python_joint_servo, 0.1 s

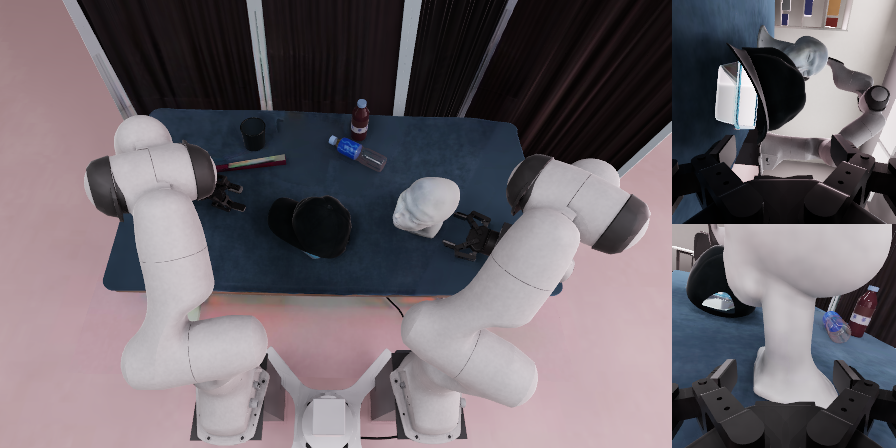R joints -32 39 -16 -129 75 85 130, 412 -358 61, 46 88 -13, 87 -42 24, 85. L joints 10 48 19 -100 -58 62 22, 466 259 127, -28 -96 -7, 5 -8 100, 85. Camera -149 14 1092, 49 -2 -87, 0 -100 3
right.servo_j([-0.558, 0.684, -0.274, -2.256, 1.303, 1.476, 2.274])
right.gripper.move(0.085)
left.servo_j([0.182, 0.830, 0.335, -1.747, -1.016, 1.090, 0.379])
left.gripper.move(0.085)

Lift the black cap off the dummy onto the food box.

right.servo_j([-0.562, 0.677, -0.274, -2.258, 1.298, 1.472, 2.280])
